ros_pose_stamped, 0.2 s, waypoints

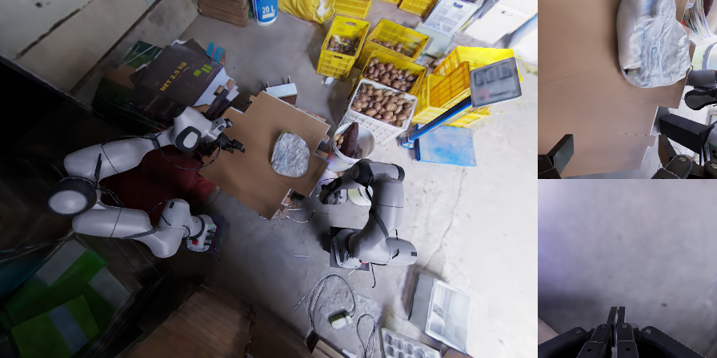R 345 -389 60, -5 8 -100, -90 -43 1, 4. L 429 232 614, -8 -54 -84, -13 -83 54, 88. Camera 63 -2 1476, 25 6 -97, 10 -99 -3
right_pose: {position: {x: 0.3448, y: -0.3886, z: 0.0600}, orientation: {x: -0.845, y: 0.533, z: 0.045, w: 0.021}}
right_gripper: {position: 0.0044}
left_pose: {position: {x: 0.4294, y: 0.2323, z: 0.6138}, orientation: {x: 0.956, y: -0.073, z: -0.022, w: 0.283}}
left_gripper: {position: 0.0884}

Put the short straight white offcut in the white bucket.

right_pose: {position: {x: 0.3352, y: -0.4286, z: 0.1275}, orientation: {x: -0.730, y: 0.679, z: 0.053, w: 0.046}}
right_gripper: {position: 0.0000}
left_pose: {position: {x: 0.4294, y: 0.2321, z: 0.6140}, orientation: {x: 0.956, y: -0.072, z: -0.022, w: 0.283}}
